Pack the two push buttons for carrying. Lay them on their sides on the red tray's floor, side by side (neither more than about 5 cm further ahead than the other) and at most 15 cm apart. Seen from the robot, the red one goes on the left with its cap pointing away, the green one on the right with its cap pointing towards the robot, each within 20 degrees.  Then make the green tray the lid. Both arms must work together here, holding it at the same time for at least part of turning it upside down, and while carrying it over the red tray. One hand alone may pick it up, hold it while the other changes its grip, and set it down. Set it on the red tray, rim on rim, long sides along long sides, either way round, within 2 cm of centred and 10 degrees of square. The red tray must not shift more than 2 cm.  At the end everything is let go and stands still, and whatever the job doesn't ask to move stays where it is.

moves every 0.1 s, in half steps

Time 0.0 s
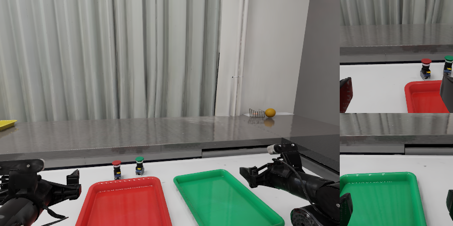C511 R564566387469524592595503531097 L428558355479508598598503520097

R493498505498496500473 L502500509496502499473
R483496511496492497473 L505500517492504498473
R460490526493484494486 L510500543482508496486
R441480539491476492500 L513494564478510496500
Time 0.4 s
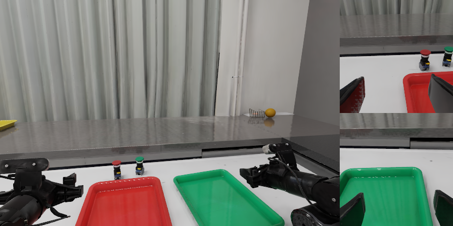C511 R560569389465531588593503536070 L428562358482519597598503518071

R450472535497480493500 L511480555486508497500
R445464540503480496500 L513464564496508497500
R436468544501480494500 L517464577497508495500
R426470550501476494500 L519468586497508495500
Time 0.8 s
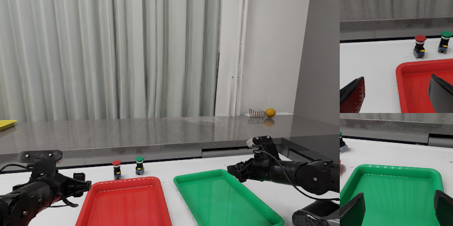C511 R552569393457536583589503545070 L430565365486530594599503514071

R422468551503476495500 L519470594498508498500
R420472553505476497500 L519476598500508498500
R418474552504476499500 L520480602500508498500
R441474539506482501500 L517472577506506499500
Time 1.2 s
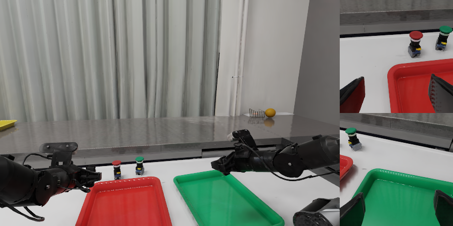C511 R538568401448542574582500557070 L433569378490540591600502510071

R441476539507482504500 L521476578508506500500
R434482542505480503500 L523484584506504499500
R424480550505480503500 L525490597507504497500
R443478539505486503500 L516478579511504498500
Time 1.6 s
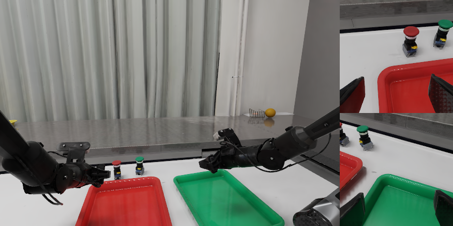C511 R529570406442544568576500565070 L435574386493545589600502507071

R443478539507486506500 L518480579511504498500
R436482542507482506500 L523486584511504498500
R425484548507478506500 L529494598511504498500
R443476537509484506500 L521480578513502499500
